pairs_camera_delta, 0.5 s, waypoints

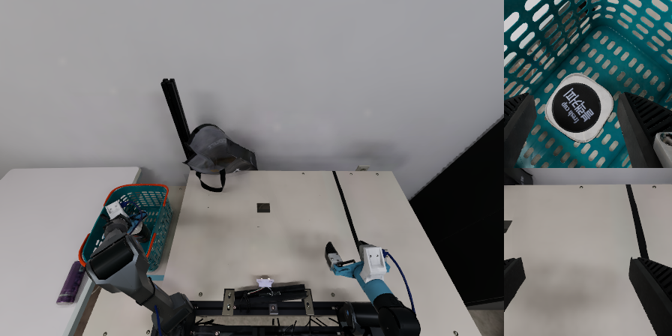R 314 261 694, -8 -37 92, 100 -2 8, 95. L -528 246 904, -36 22 91, 75 -50 42, 71. Camera 1014, 0 -64 -77

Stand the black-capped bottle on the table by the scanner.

L: position x=-3 y=+0 z=+7 rotation rx=+0.2 ry=+0.0 rz=+0.5 grip=-1
